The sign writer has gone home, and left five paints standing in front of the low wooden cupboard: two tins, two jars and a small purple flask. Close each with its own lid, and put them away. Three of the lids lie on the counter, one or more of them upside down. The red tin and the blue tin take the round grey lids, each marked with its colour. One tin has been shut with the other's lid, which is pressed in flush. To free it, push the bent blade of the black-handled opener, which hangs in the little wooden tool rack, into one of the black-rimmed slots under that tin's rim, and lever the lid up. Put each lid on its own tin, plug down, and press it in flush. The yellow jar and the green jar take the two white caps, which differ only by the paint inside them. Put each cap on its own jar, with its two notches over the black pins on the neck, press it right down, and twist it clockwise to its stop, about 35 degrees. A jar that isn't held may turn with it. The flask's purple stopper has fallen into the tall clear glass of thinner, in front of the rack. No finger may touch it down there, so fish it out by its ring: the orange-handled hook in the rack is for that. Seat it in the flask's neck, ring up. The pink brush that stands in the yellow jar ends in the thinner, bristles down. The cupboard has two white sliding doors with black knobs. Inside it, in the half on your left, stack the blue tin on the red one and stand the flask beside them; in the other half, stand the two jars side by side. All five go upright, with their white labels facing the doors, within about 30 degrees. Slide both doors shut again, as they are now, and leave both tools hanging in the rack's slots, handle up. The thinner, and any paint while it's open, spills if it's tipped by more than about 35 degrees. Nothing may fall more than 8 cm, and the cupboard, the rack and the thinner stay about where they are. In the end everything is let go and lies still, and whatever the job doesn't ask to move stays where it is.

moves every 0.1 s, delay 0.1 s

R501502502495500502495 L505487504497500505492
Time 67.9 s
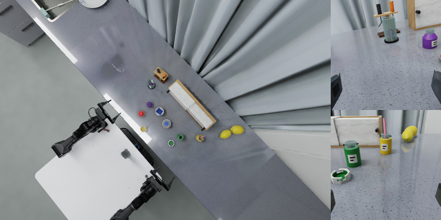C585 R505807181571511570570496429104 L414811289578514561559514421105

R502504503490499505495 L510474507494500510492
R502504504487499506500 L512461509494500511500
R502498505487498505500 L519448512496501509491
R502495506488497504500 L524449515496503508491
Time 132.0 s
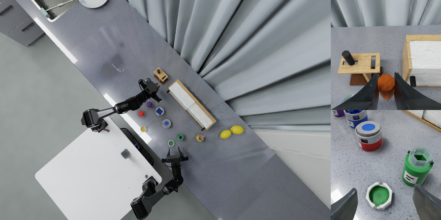C585 R514805219494555583600499508056 L490780319556560557571502429016

L500494499
L499495500
L499496499
L499497499
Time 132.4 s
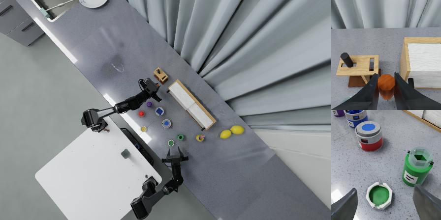C585 R514805219494555583600499508056 L490779319557560557570500429016

L499498500
hold
hold
hold
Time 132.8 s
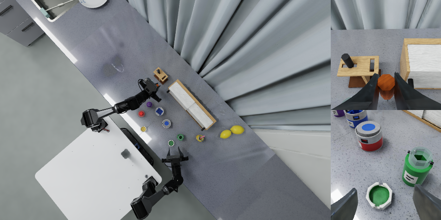C585 R514805219494555583600499508056 L490778319557559557570500429016

hold
L503492513499498500490
L507484526499495500490
L512485536499495501490
L514495540499497503490
L511504529498499503490
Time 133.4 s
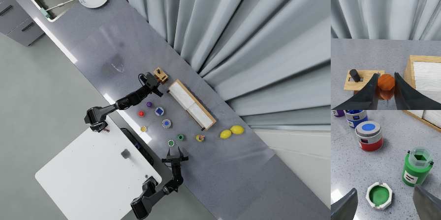C585 R514805219494555583600499508056 L493771327557557559573498432016

L512515526499502503490
L515519526500505501490
L515517523501505500490
L511509514501504499490
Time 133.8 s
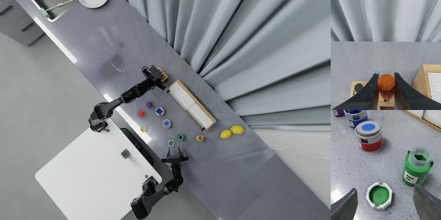C585 R514805219494555583600499508056 L496777337555560557572500430016

L507500504
L504494499501501497490
L503492498501501497490
L503493498
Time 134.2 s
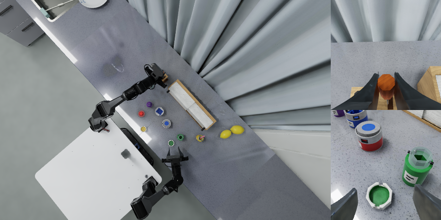C585 R514805219494555583600499508056 L498780340556561557570502429016

L502494498
L501494498
L501495498
L499501499
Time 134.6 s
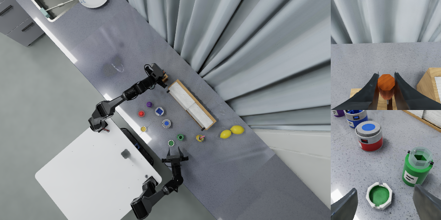C585 R514805219494555583600499508056 L499779340557560557570501429016

L497507499500499499490
L497518500
L499528501
L500533501
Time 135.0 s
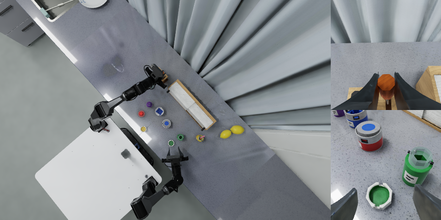C585 R514805219494555583600499508056 L498782340558559556570500428016

L500533501
L499523501
L499518502
L499515502
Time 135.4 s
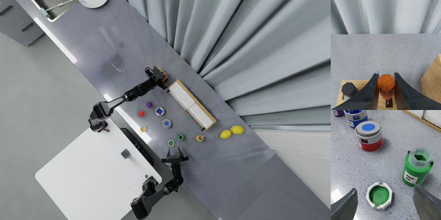C585 R514805219494555583600499508056 L498792340557559557570500429016

L499515502
L499515502
L499514501500500502490
L499510501
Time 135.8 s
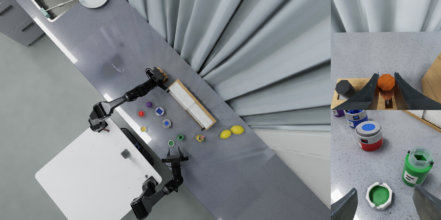C585 R514805219494555583600499508056 L499796340558558557570500429016

L500511501
L501514501
L502516502499500502490
L501518502
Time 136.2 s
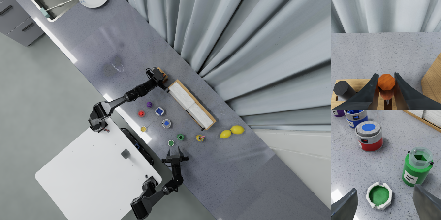C585 R514805219494555583600499508056 L499796341558558557570499429016

L500517502
L499514501
L499512501
L499511501
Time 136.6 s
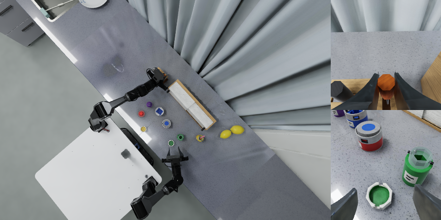C585 R514805219494555583600499508056 L500798341559558556570499428016

L499511501
L498511501
L498509501
L499506500
L499503500
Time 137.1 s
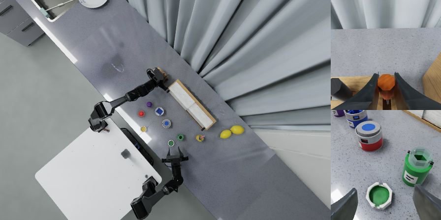C585 R514805219494555583600499508056 L500800341558559556570500428016

hold
hold
hold
hold
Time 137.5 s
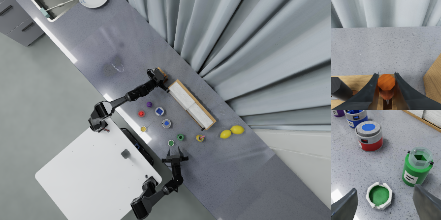C585 R514805219494555583600499508056 L500801341557560556570500429016

hold
R494499510493496504500 L500499500500500499528
R488498520487492508500 L500499500500500499528
R487497527481493510500 L500499500500500499520
R488499527479495509500 L500497500
R492502525479499507500 L492489490
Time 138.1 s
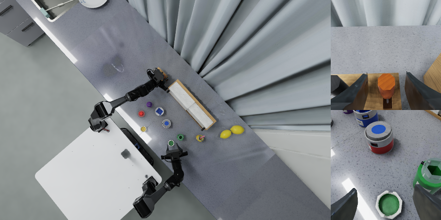C585 R510804226483565574598508516056 L500801341557560556570500429042

R495504524480501504500 L484481481501501500500
R498504519484503501500 L483478480
R500504522484506499500 L491484487
R501504527483508496500 L498496496
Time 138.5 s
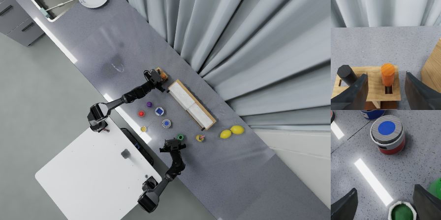C585 R506805234477578558597518514056 L495796337558559557570500428042

R504504534485512493500 L499504500
R505503539487515490500 L499506500
R505502540491517488500 L500506500
R506499538496516487500 L500506500
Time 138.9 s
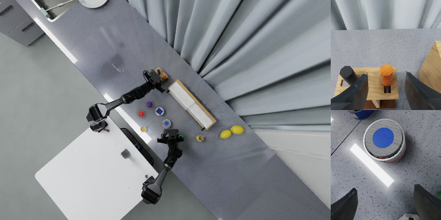C585 R504808244484589543598518500056 L495794336559558557570500428042

R507497533499514487500 L500505500
R510492523503509489500 L500506500
R510489520505507490500 L500505500
R510487520506506489500 L500504500
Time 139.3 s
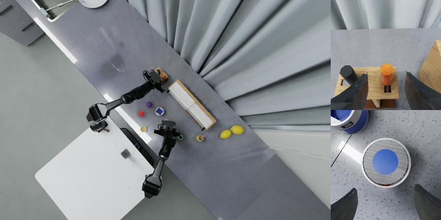C585 R501812252493593535598512487056 L495795336558558557570500428042

R509487521507506489500 L500503500
R508486519507505489500
R509485518507504490500
R510484517508503490500
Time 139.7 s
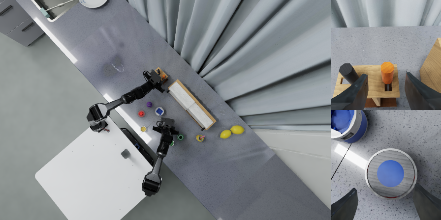C585 R500813256498594534598509481056 L495796336557559557570500429042

R511484517508503490500
R510484516508503489500
R511483516508503489500
R512482513508502490500
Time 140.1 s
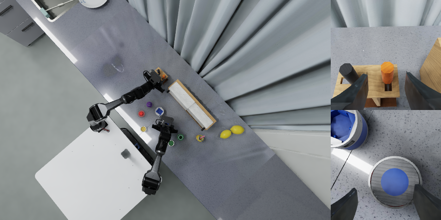C585 R499814258501594533597507478056 L495796336557559557570500429042

R513481511508501491500
R513481510508500491500
R514481509508500491500
R514482508508500491500
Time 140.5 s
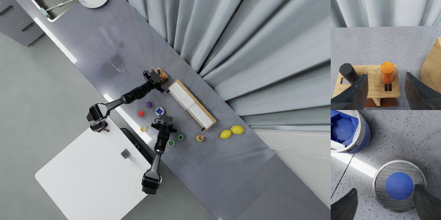C585 R499814260502594533597506477056 L495796336557559557570500429042

R511484507507499493500
R507486505506500495500
R504489503504500497500
R503493502503500498500
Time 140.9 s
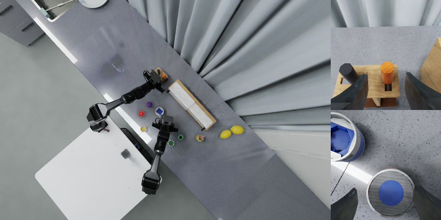C585 R501811261508592538597501477056 L495796336557559557570500429042

R501497501
hold
hold
hold
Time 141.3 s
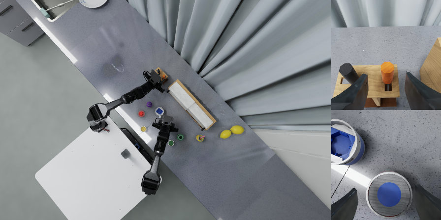C585 R502809262509591540597501478056 L495796336557559557570500429042

hold
R501504499
R503506499
R504509499
R505509499
R504507499
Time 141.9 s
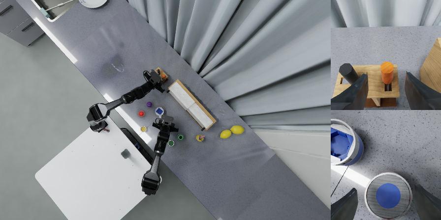C585 R502810262509591540597500477056 L495796336557559557570500429042

R502505499
R501504500
R501504500
R501504499
R501504499
R501504500
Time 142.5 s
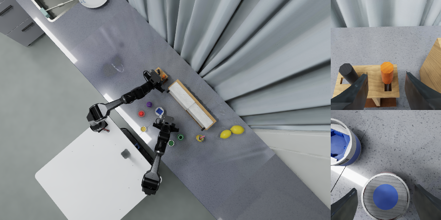C585 R503811262509591540597500477056 L495796336557559557570500429042

R500503500
R500503500
R500502500
R500502500
R499502500
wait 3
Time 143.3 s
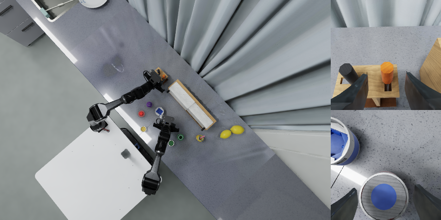C585 R503812262509591540597500478056 L495796336557559557570500429042

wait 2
R498501501
R496501502
R497500501
R497500501
R498500501
R498499501
R498499501
R498499501
hold
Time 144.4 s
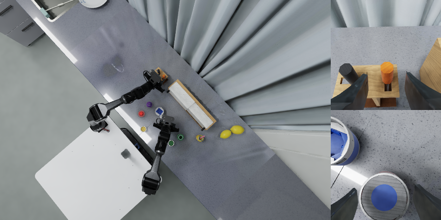C585 R503812262509591540597500477056 L495796336557559557570500429042

hold
hold
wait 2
R500507500
R501515500499498499500
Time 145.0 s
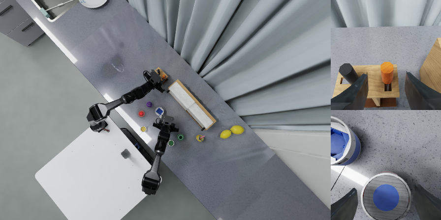C585 R503812262509591540597500477056 L495796336557559557570500429042

R500514500499499500500
R500510500499501500500
R500504500
hold
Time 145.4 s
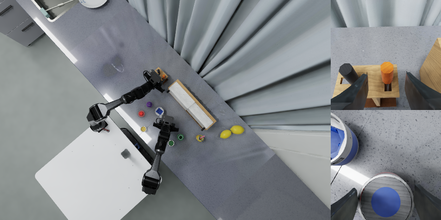C585 R503815262509592539597500477056 L495796336557559557570500429042

R501501499
R501502499
R501502499
hold
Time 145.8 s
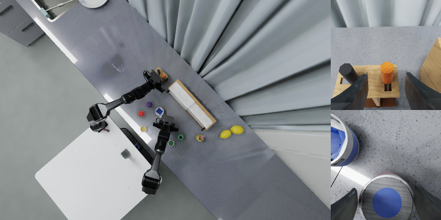C585 R503816262509591540597501477056 L495796336557559557570500429042

R501501498
hold
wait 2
R499501499500500500460
R499501499500500500460
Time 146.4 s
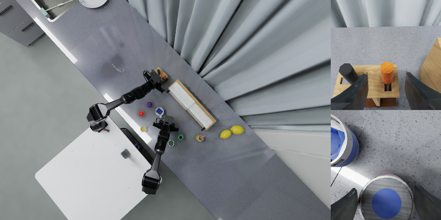C585 R503816262509591540597500477053 L495796336557559557570500429042

R499501499500500501460
R500501499499500501460
R499501499499500500460
R500489498
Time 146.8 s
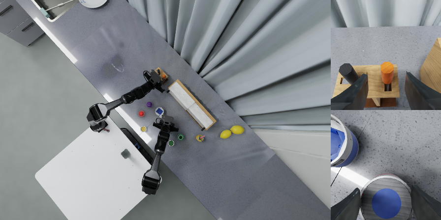C585 R503816262510591540597500477050 L495796336557559557570500429042

R501477496500501500490
R501473497
R499471502502499500490
R500476504
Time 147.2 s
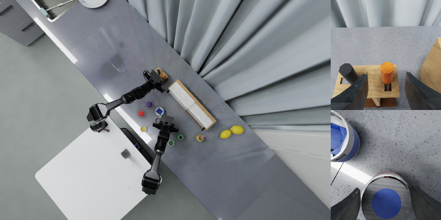C585 R502813261509593537597500477050 L495796336557559557570500429042

R500482504503499499490
R500487503
R501488503503500499490
R501489504503500499490
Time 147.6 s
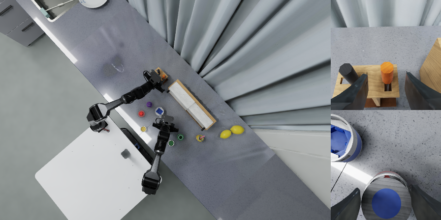C585 R502811261508593537597500477050 L495796336557559557570500429042

R501488504503500499490
R501490503
R501494501
R500497500
